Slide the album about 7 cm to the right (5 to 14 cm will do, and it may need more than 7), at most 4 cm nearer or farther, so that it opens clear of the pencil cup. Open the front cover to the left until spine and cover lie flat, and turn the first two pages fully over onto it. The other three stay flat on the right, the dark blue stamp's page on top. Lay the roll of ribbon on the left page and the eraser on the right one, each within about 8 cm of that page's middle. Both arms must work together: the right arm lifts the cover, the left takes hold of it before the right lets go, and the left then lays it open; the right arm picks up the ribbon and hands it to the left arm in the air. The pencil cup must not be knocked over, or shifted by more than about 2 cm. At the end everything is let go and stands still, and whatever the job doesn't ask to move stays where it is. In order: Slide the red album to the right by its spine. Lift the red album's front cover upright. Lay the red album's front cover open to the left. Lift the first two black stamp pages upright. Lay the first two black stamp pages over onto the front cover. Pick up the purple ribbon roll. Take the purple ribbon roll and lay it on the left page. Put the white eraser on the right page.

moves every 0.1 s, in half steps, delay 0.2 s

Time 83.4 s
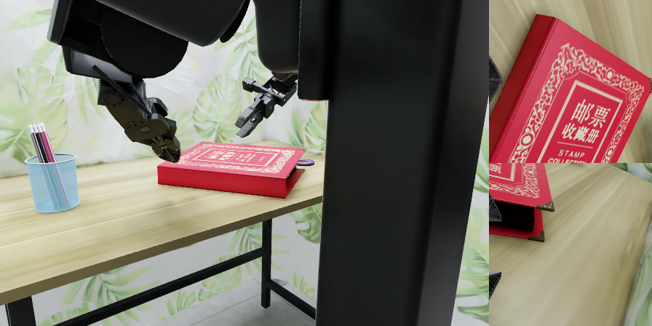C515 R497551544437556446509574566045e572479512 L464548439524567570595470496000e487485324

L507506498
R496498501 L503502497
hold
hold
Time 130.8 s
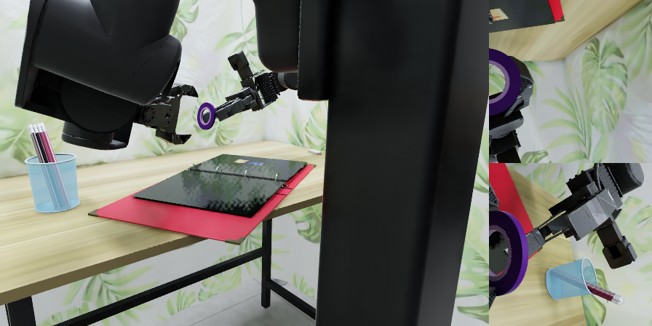C515 R477533478439529427432527568068e586463518 L470529474534514593519402508092e470499338

R500500500498502499490 L498500506
hold
R499500502500500500504
hold
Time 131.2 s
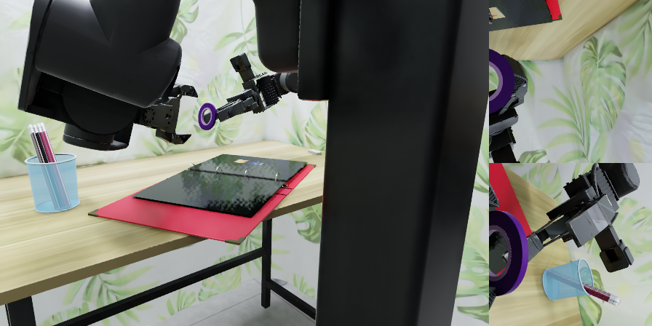C515 R477533478438527427432527568068e586464518 L469529475534513593519402507092e470500339

R500500500500500500490
hold
R500500500500500500504
L515502513
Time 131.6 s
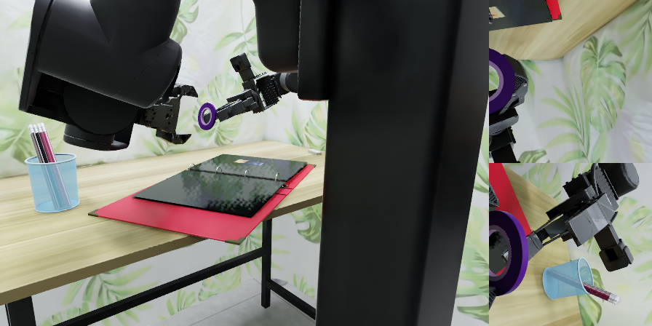C515 R477533478438527427432527568068e586464518 L469529475534513593519402507092e470500340

R500500500500500500490 L524504523
L528502524
R500500500500500500504 L515500513
L513500513
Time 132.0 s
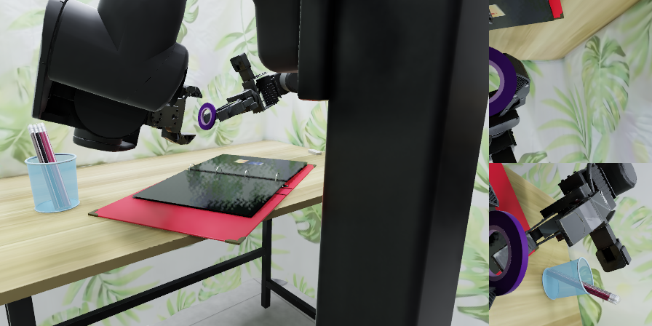C515 R477533478438527427432527568068e586464518 L472529478534514593519402507092e471501341

R500500500500500500490 L513502513
L515502513
R500500500500500500504 L510502509
L508500509
